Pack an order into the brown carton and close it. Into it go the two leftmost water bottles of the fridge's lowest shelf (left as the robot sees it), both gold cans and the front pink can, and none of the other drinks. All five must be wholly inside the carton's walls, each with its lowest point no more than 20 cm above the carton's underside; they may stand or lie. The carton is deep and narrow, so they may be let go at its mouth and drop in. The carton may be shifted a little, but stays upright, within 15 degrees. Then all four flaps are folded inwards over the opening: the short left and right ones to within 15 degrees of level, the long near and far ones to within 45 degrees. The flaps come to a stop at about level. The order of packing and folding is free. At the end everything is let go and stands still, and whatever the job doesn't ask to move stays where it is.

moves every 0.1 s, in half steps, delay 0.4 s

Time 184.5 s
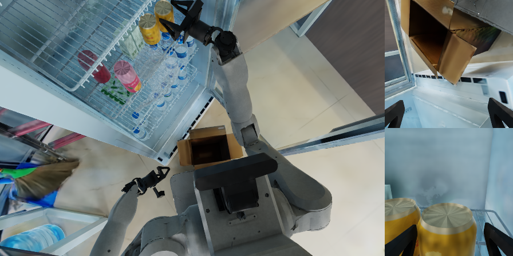C579 R477654379412486545546501589066e557747294 L465805252562568540444574462089e414716136

R511454489505500512490e514490516
R516438486507500514490e517486521
R518426480511498513490
R514446487508500510490
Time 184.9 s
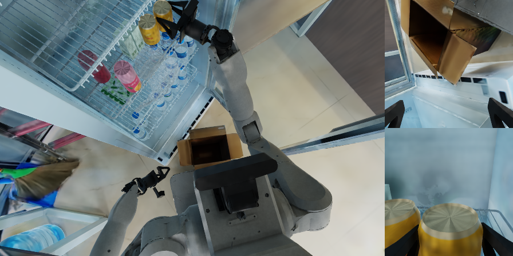C579 R475655379411488544545501589062e560746297 L465805252562568540444574462089e414716136

R505468491504500507490
R496484491
R496488493
R500488494
